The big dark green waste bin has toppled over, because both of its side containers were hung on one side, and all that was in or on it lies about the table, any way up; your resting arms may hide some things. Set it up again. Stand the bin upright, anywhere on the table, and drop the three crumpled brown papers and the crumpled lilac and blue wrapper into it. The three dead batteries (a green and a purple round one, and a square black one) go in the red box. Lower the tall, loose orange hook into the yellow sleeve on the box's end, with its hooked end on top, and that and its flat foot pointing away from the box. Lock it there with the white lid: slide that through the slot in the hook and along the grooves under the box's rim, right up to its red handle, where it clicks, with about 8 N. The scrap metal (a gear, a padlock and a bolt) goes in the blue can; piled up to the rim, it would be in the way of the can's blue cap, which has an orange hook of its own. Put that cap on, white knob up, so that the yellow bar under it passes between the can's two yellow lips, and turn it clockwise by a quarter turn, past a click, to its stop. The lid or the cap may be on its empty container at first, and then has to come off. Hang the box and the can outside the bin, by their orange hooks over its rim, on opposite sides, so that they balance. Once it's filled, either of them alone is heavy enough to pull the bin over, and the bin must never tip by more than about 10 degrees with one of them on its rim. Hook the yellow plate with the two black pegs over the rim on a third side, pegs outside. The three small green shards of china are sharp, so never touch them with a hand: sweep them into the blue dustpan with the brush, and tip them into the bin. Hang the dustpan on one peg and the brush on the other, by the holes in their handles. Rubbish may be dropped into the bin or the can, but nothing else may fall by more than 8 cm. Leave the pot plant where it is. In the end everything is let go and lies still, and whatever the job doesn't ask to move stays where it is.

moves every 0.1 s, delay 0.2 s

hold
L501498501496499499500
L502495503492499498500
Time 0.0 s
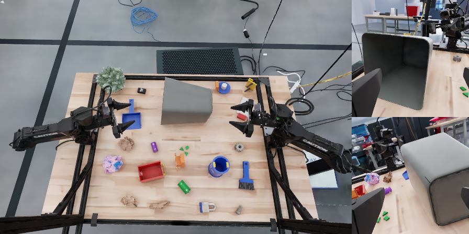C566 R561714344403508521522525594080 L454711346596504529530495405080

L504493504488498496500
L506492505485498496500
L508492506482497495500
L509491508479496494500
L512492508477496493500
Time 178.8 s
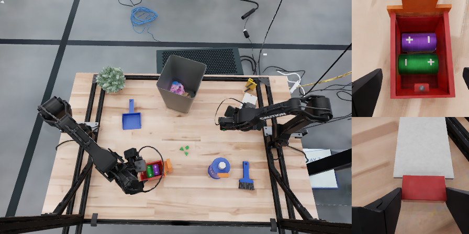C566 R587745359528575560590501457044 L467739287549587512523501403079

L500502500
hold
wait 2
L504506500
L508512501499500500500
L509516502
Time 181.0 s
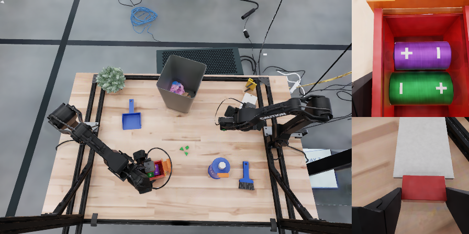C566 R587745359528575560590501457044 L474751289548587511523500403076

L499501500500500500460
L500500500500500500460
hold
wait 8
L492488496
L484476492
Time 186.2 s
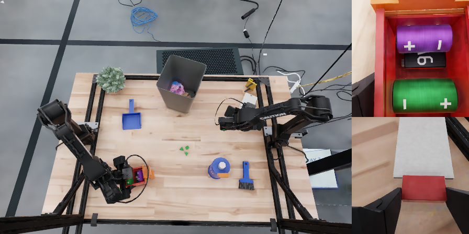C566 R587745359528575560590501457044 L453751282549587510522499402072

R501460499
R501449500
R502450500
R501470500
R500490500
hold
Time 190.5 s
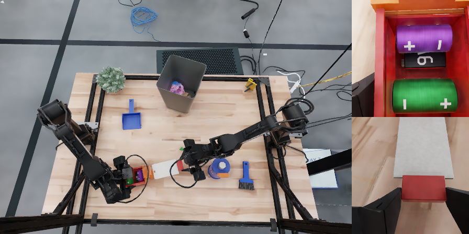C566 R507740293432571482474500597044 L453751282549587510522499402072

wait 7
R492503498
R477509495500500502490
R475513494
R486508496
R496502499
hold
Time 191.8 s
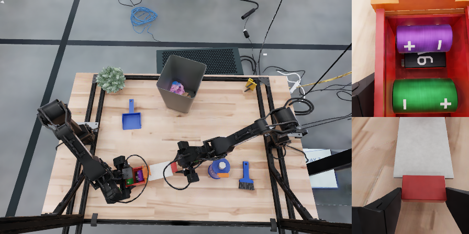C566 R500744291431570482474500597044 L453751282549587510522499402072

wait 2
R498500500
R496500500500501500490
R496500498
R497500499
R497499500
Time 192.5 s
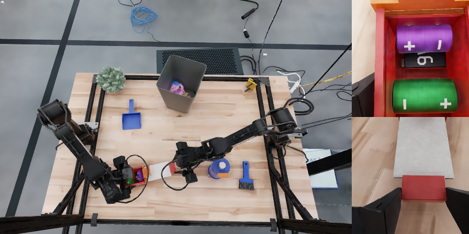C566 R498744291431570482474500597044 L453751282549587510522499402072

R496500499
R495500498
R497500499
R500500500
R500500500
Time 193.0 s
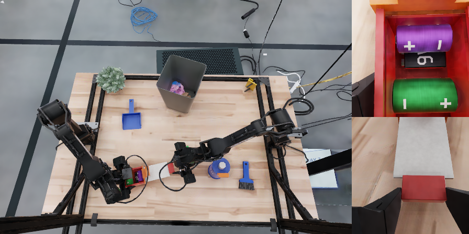C566 R497744291431570482475500597044 L452751282549587510522499402072

hold
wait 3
R501499501
R504501501
R505500501
R504499500
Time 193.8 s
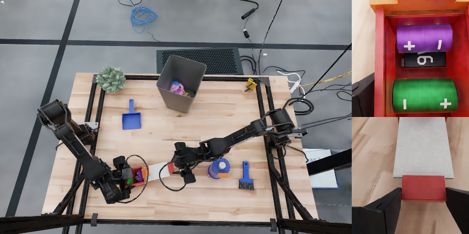C566 R497744291431570482475500597044 L453751282549587510522499402072

hold
hold
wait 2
R498499500
R497499500
R497498500
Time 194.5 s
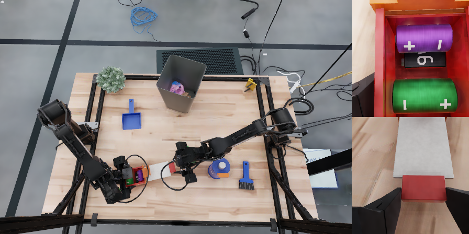C566 R498744291431570482475500597044 L453751282549587510522499402072

R497500499
R496500499
R495499499
R495499499
R500500500
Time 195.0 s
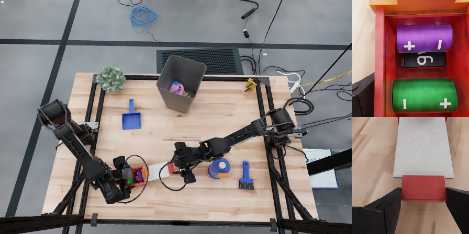C566 R497744291431570482475500597044 L452751282549587510522499402072

R500500500
hold
hold
R498498500
hold
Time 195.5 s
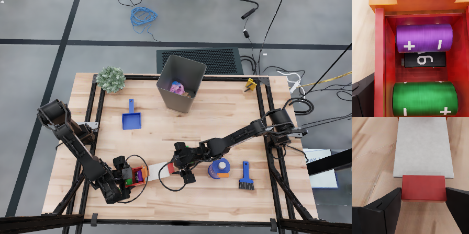C566 R496744291431570482475500597044 L452751282548587510522499402072

R501499501
R502499501
R503499500
R502499501
hold
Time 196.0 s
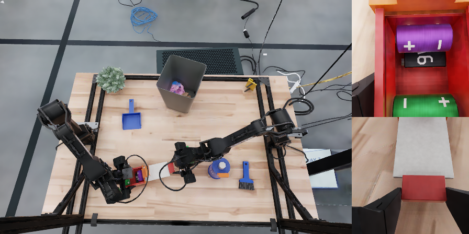C566 R497744291431570482475500597044 L453751282549587510522499402072

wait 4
R499499500
R497498500
R497498500
R497500499
R495499499
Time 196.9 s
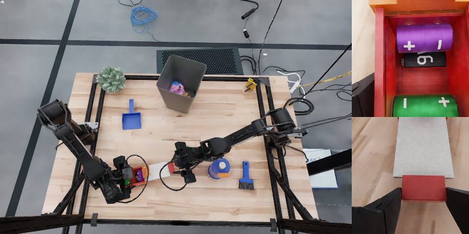C566 R497743291430570482475500597044 L453751282549587510522499402072

R495500499
R500500500
R500500500
hold
hold
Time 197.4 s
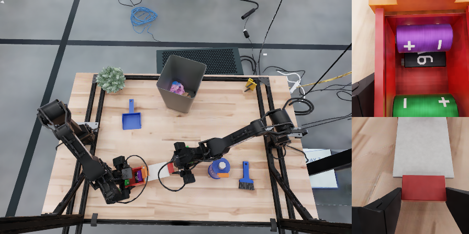C566 R496744291431570482475500597044 L452751282548587510522499402072

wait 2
R501500500
R503500501
R504499501
R502499501
hold
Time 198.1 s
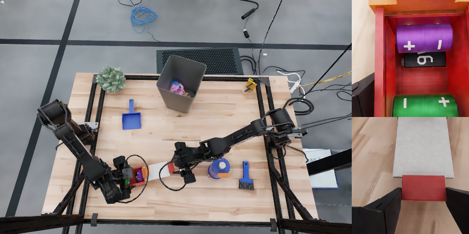C566 R497744291431570482475500597044 L453751282549587510522499402072

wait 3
R499501499
R497502499
R497501499
R497500499
R496499499
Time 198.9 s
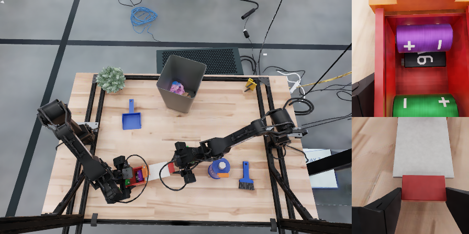C566 R497744291431570482475500597044 L453751282549587510522499402072

R496501499
R500500500
R500500500
hold
R499499500
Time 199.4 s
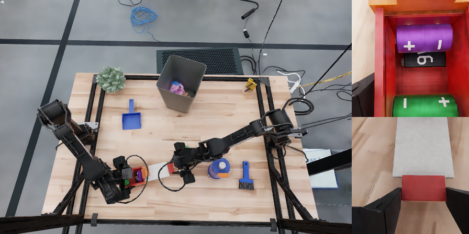C566 R496745291431570482475500597044 L452751282549587510522499402072

R499499500
hold
R501499499
R503499500
R504499501
R503500500
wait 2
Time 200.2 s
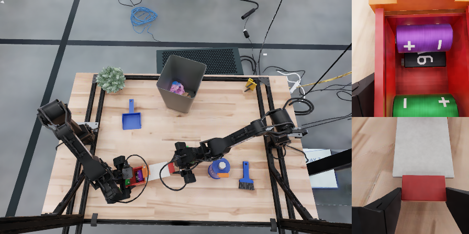C566 R497744291430570482475500597044 L453751282549587510522499403072

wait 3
R500499500
R500497501
R499496500
R497497499
R496499499
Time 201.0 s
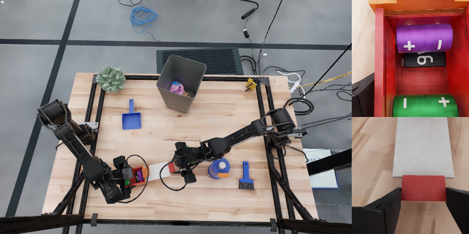C566 R497744291431570482475500597044 L453751282549587510522499402072

R495500499
R496500499
R500500500
R500500500
hold
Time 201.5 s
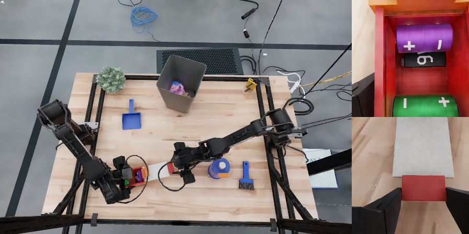C566 R496744291431570482475500597044 L452751282548587510522499402072

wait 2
R501499500
R503499501
R504500501
R503500500
hold
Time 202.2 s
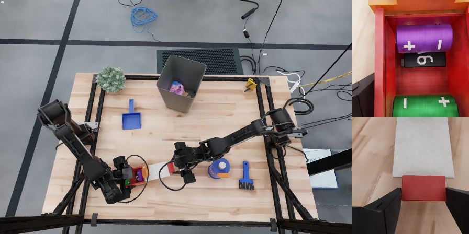C566 R497743291431570482475500597044 L453751282549587510522499402072

hold
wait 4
R498499500
R497498500
R496498500
R497500500
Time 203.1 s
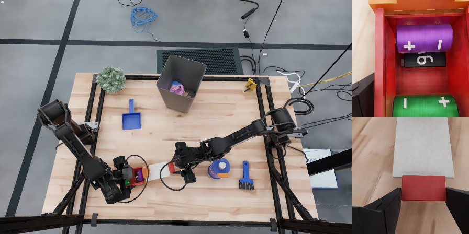C566 R497743291430570482475500597044 L453751282549587510522499402072

R496501499
R495500499
R500500500
R500500500
hold
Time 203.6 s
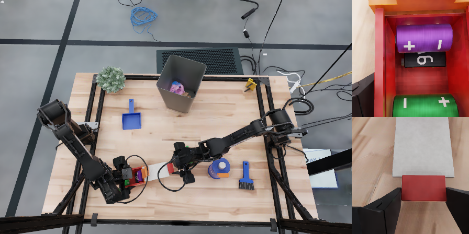C566 R496744291431570482475500597044 L452751282548587510521499402072

hold
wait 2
R501499500
R503499500
R504500501
R504500501
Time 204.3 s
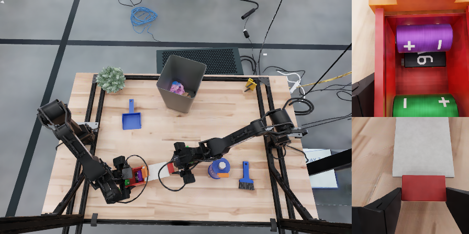C566 R496744291431570482475500597044 L453751282549587510522499402072

R502500501
hold
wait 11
R500503501
R500504500
R500505500
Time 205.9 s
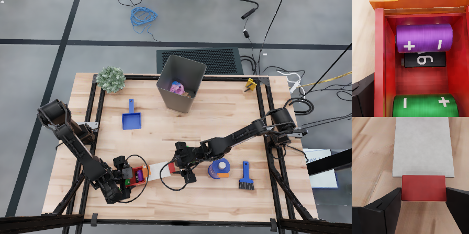C566 R497743291431570482475500597044 L453751282549587510522499402072

R498504500
R496502499
R495500499
R498501499
R500500500
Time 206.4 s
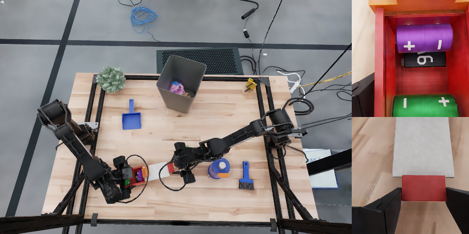C566 R496745291430570482475500597044 L453751282549587510522499402072

hold
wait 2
R502500500
R503500501
R505501501
R505500501
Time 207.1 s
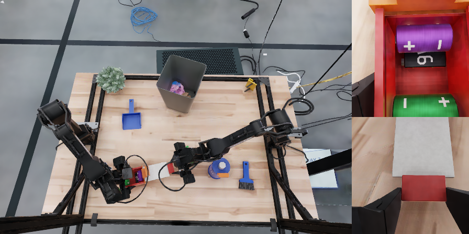C566 R496745291431570482475500597044 L453751282549587510522499402072

R503501500
hold
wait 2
R502501501502500495490
R504502501503501491490 L500501500500500501490
R503501503504501489490
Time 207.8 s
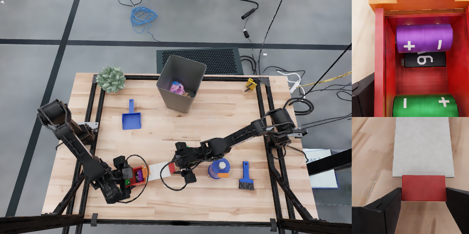C566 R497745291431570482475500597044 L453751282549587510522499402072

R503502503504501489490 L500501500500501502490
R501501501502501493490
hold
hold
hold
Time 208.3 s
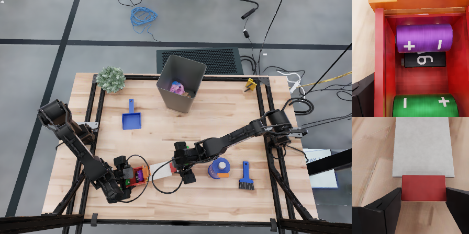C566 R499745292442581487476498597044 L453752282547588510521500402072

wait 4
R498499500
R497499498
R496500498
R496500499
R496500499
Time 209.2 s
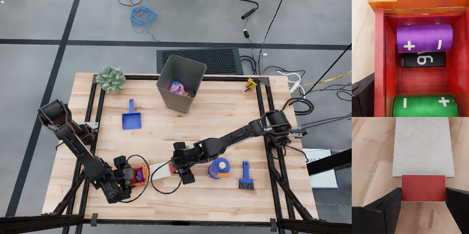C566 R498745291442581487476498597044 L453752282547588510521500402072

R496500499
R495500498
R495500499
R496500500
R496500499
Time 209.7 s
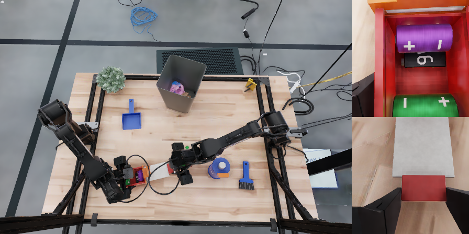C566 R496745291442581487476499597044 L453752282547588510521500402072

R496500499
R495500499
R497500499
hold
hold
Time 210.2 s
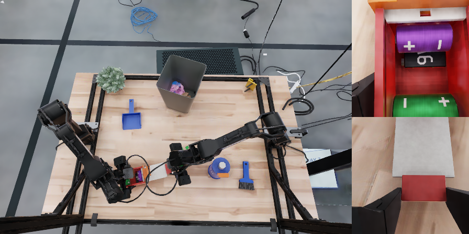C566 R494745290442581487476498597044 L453752282547588510521500402072

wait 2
R496501499
R493500498
R494500499
R494499499
R492499498
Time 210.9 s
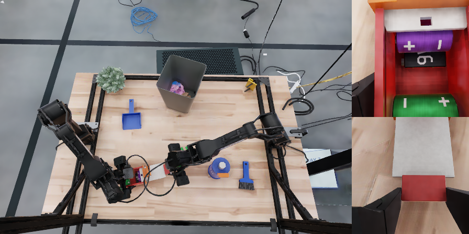C566 R492745290442581487476498597044 L453752282547588510521500402072

R494499498
R494500498
R492501498
R494500499
R494500499500500501490
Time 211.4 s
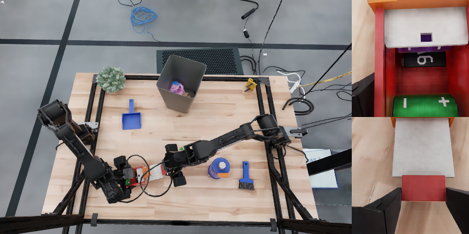C566 R488745289442581487476498597044 L453752282547588510521500402072

R492500498
R494500498
R494500498
R492500498500500501490
R494499498
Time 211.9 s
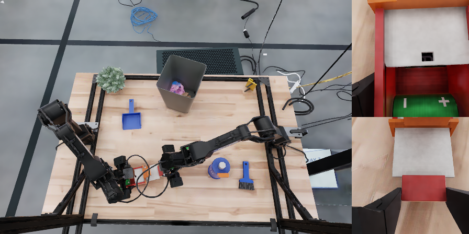C566 R485745288442580487476498597044 L453752282547588510521500402072

R494500498
R491499498499501501490
R494500498
R494499498
R491499498500500501490
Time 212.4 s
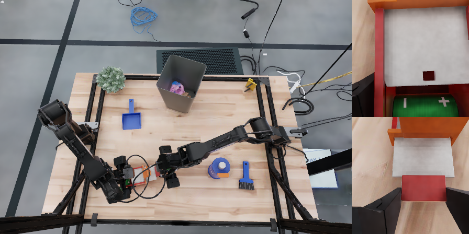C566 R482745288441580487477499597044 L453752282547588510521500402072

R493499499
R494499499500500501490
R492499498
R493499498500499501490
R494499499
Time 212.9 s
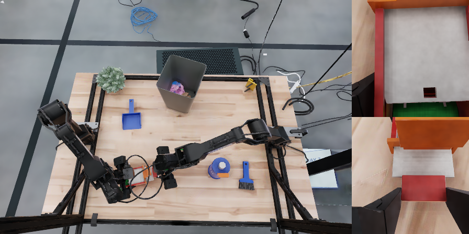C566 R479745287440579487477499597044 L453752282547588510521500402072

R493499499500500501490
R493500498
R494499498500500502490
R494500498
R495501499
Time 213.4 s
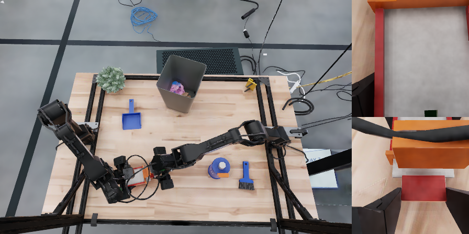C566 R475745286439578486477499597044 L453752282547588510521500402072

R495499500
R495499499
R495499499
R495500499500500501490
R495500500
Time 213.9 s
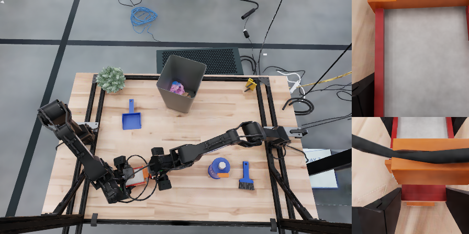C566 R473745285438577486477499597044 L453752282547588510521500402072

R496500499
R496500499
R496500499
R495499499500500501490
R495499499
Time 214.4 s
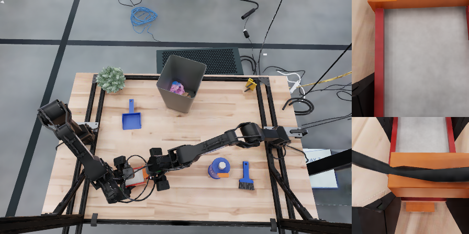C566 R471745285438577486477499597044 L453752282547588510521500402072

R496499499
R497500499
R498500499
R500500500
R500500500
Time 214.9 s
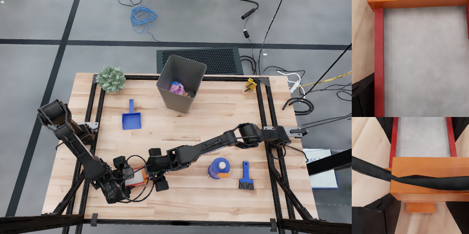C566 R470745285438577486477499597044 L452752281546588509521499402072

hold
hold
hold
R499501500500500500514
R499500500500500500511
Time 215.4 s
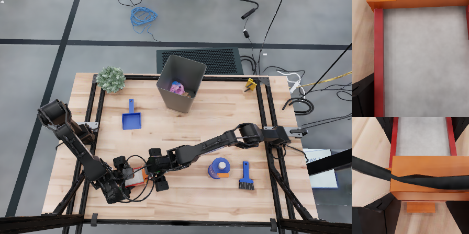C566 R470745285438577486477499597044 L452752281546588509521499402072

R499500500500500500510
hold
hold
hold
R504488501
